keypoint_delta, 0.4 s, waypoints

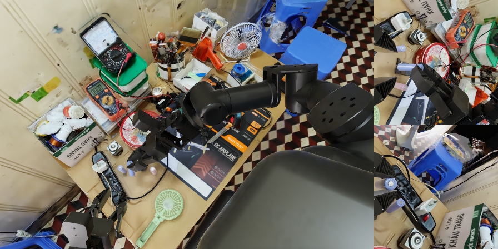R -179 726 168, -74 57 -37, -15 40 90, 18. L -207 676 67, 11 58 81, 99 -1 -13, 37. Camera 856, 0 92 39, 100 0 0

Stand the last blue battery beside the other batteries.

R495519465504539558510514529 L492502491503501500494499501
